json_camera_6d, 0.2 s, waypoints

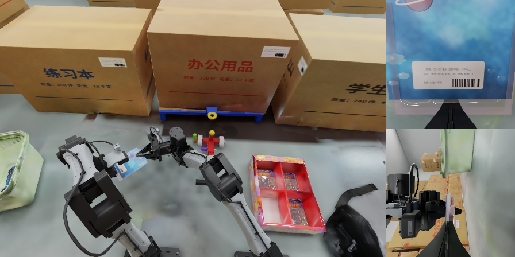R -231 113 836, -95 23 -19, 0 63 78, 2. L -321 188 794, 23 46 86, 64 59 -49, 0. Camera 863, 1 -62 -79
{"right": {"position": [-0.231, 0.113, 0.836], "rotation": [-0.297, -0.744, 0.599, -0.005, 0.628, 0.778], "gripper": 0.002}, "left": {"position": [-0.321, 0.188, 0.794], "rotation": [0.734, -0.662, 0.151, 0.638, 0.594, -0.490], "gripper": 0.000}}

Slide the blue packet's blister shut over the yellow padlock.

{"right": {"position": [-0.233, 0.114, 0.834], "rotation": [-0.303, -0.743, 0.596, -0.006, 0.627, 0.779], "gripper": 0.000}, "left": {"position": [-0.314, 0.186, 0.791], "rotation": [0.736, -0.661, 0.143, 0.635, 0.604, -0.482], "gripper": 0.000}}
